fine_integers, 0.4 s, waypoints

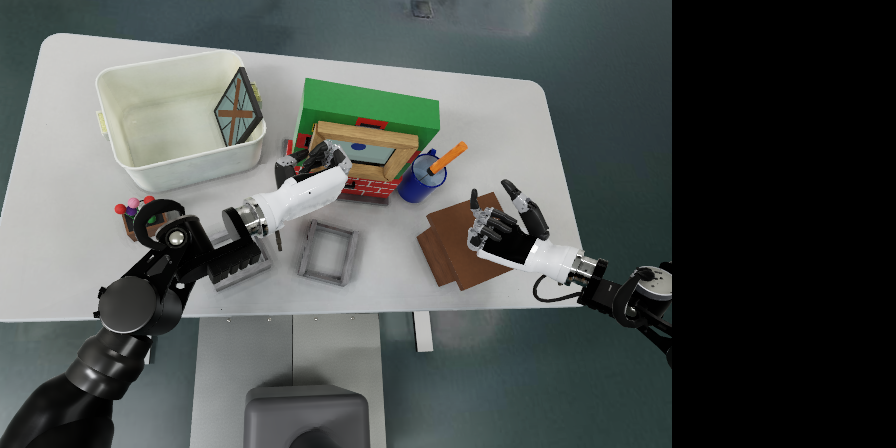R 448 -184 224, 95 26 19, 9 35 -93, 49, tips -67 114 177, -73 181 191, -67 123 143, -86 121 132, -107 126 124. L 500 90 182, 87 -7 -49, -7 -100 2, 18, tips 31 116 190, 33 172 200, 40 128 150, 61 130 141, 82 136 135. Camera 195 170 748, 31 -19 -93, 0 -98 20
44823,-18374,22400,-9820,10353,-8221,4874,-6658,11414,17699,-7332,18093,19147,-6651,12289,14313,-8639,12119,13244,-10722,12577,12387,49980,9028,18170,26660,-825,15568,1825,3108,11629,19039,3344,17221,19972,3978,12835,14981,6053,13015,14079,8150,13555,13464

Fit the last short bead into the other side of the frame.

44828,-18404,22377,-9819,10354,-8225,5117,-6637,11479,17687,-7333,18015,19157,-6651,12289,14313,-8639,12119,13244,-10722,12577,12387,50709,9004,18166,26651,-842,15574,0,3108,11636,19038,3345,17185,19968,3978,12835,14981,6053,13015,14079,8150,13555,13464
